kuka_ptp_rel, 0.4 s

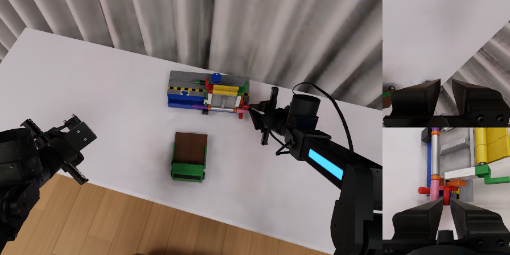R joints 5 132 76 12 -30 89, 531 -103 81, 57 57 -59, 68 7 73, 10. L joints 15 60 32 -16 7 58, 300 318 199, 71 7 -70, 48 68 56, 16. Camera 149 6 763, 38 7 -92, 20 -98 0

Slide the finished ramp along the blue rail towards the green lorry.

R: PTP_REL {A1 1.33, A2 0.00, A3 -0.22, A4 0.81, A5 0.85, A6 1.08}
R: GRIP(0.0)
L: GRIP(16.5)
